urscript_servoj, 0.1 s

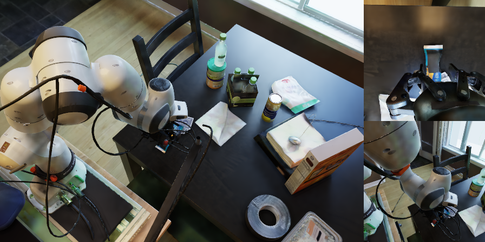R joints -78 22 40 -150 -51 162 11, 363 -189 38, 1 0 -100, 1 100 0, 66. Camera -122 -636 1171, 44 33 -84, 60 -80 0
servoj([-1.3547, 0.3786, 0.7001, -2.6153, -0.8895, 2.8231, 0.1949])
rq_move(64)

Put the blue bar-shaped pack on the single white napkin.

servoj([-1.2978, 0.4455, 0.6342, -2.5662, -0.9552, 2.8229, 0.2346])
rq_move(63)
